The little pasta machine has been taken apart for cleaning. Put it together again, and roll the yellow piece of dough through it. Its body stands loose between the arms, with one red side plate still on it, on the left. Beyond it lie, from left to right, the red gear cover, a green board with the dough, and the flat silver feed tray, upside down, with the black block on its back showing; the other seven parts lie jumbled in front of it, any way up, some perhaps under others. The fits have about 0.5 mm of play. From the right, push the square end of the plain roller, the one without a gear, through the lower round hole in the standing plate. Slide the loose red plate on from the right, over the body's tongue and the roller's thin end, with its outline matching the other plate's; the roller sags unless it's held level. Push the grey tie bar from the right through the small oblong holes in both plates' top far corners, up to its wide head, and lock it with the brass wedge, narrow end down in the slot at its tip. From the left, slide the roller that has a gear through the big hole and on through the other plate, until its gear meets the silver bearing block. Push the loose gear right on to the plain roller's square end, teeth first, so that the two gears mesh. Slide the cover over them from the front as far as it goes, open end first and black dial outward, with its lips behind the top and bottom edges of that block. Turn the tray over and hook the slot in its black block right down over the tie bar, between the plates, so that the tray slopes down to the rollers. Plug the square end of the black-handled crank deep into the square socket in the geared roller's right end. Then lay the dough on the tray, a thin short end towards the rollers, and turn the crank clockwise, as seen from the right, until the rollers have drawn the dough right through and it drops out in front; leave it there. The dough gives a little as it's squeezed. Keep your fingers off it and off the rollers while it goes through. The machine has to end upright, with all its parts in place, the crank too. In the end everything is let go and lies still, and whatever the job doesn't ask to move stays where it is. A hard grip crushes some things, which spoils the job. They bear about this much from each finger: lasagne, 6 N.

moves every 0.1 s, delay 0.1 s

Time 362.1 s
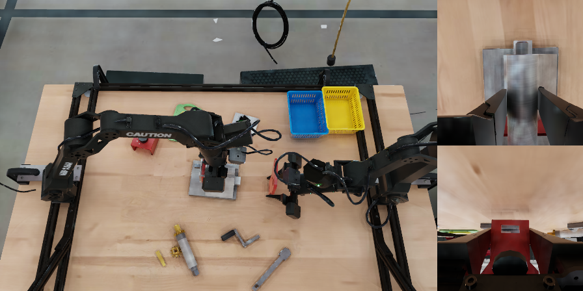C567 R529751323419558510489501401050 L496736331522598497489500401025

L500500500
L500500500
hold
hold
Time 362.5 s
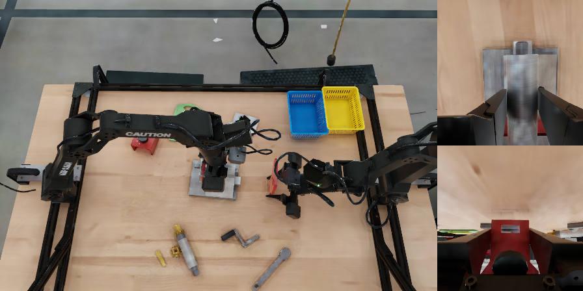C567 R529751323419558510489501401050 L496736331522598497488500401025

hold
L500500501
L500501502
L500500502
L500499501
L499499500
L500499499
L500500499
L500501498
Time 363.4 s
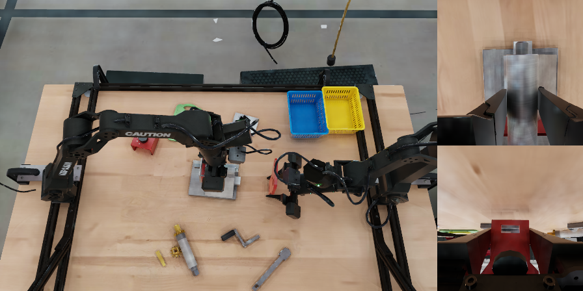C567 R529751323419558510489501401050 L496736331522598497488500401025

L500502499
L500502501
L500502501
L500501501
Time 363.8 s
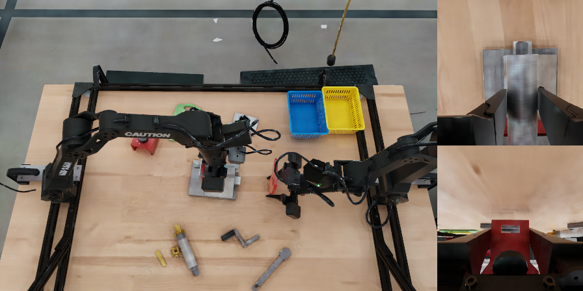C567 R529751323419558510489501401050 L496736331522597497488500401025

L500501502
L500500502
L500500500
L499500500
hold
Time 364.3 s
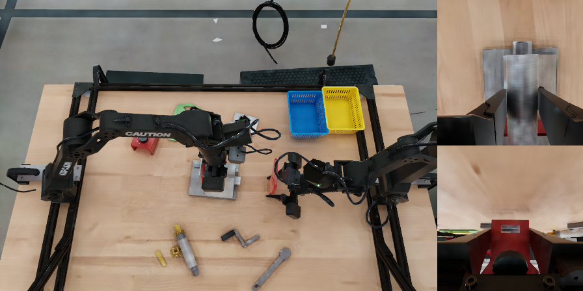C567 R529751323419558510489501401050 L496736331522597497488499401025

hold
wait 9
R494500500
R479498503
R464496506
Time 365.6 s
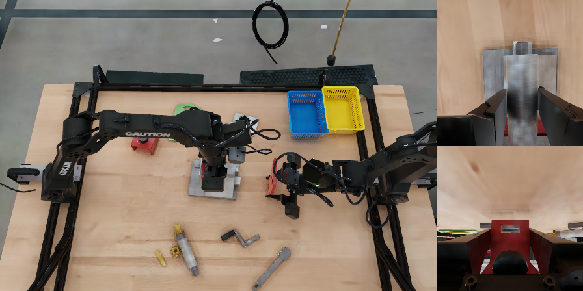C567 R527751323419558510489501401050 L496736331522597497488499401025

R456497508500499500490
R459500508
R472502506
R488501503
